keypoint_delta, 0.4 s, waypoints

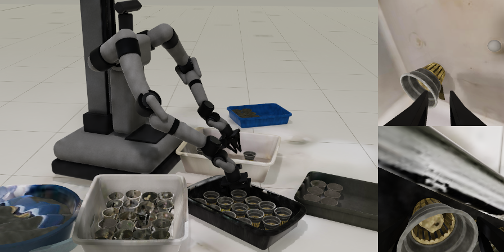R 202 856 1520, 31 95 3, 93 -29 -20, 67. L 231 818 1904, 52 85 -7, -76 49 43, 21. Camera 893, 0 34 94, 100 0 0

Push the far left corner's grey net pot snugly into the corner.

R501499498500499500501499501 L497495471514486562502502525
